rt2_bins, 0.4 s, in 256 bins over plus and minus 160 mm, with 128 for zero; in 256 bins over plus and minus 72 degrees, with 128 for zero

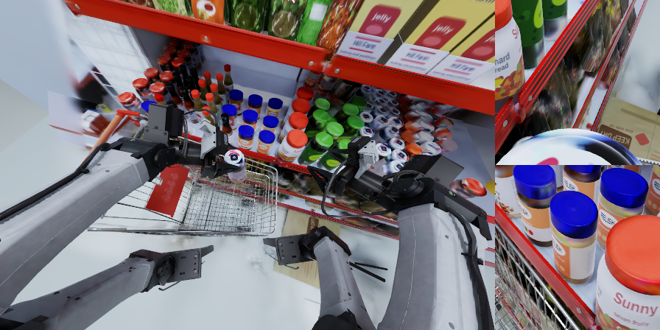R 221 -252 213, 80 45 -39, 51 -86 4, 90. L 256 -6 198, 0 -94 -35, -100 0 0, 56. Camera 57 1 555, 44 -10 -89, -12 -99 6

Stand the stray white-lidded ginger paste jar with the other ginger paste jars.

0 143 192 135 129 128 185 19 128 128 128 128 128 128 215
